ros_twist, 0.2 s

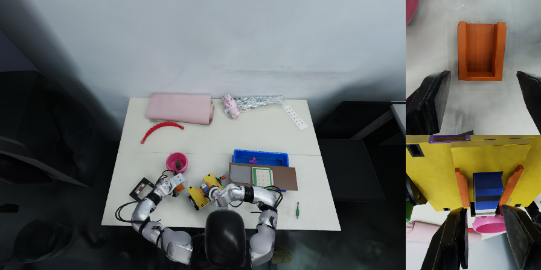R 246 42 153, 39 31 -87, -59 81 2, 34. L 271 222 38, 15 -21 -97, -81 -59 1, 64. Camera 15 51 1146, 47 3 -88, 4 -100 -1

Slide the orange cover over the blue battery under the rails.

right_twist: {linear: {x: -0.015, y: -0.003, z: 0.022}, angular: {x: 0.00, y: 0.00, z: 0.00}}
right_gripper: {position: 0.034}
left_twist: {linear: {x: 0.005, y: -0.003, z: -0.014}, angular: {x: 0.00, y: 0.00, z: 0.00}}
left_gripper: {position: 0.064}
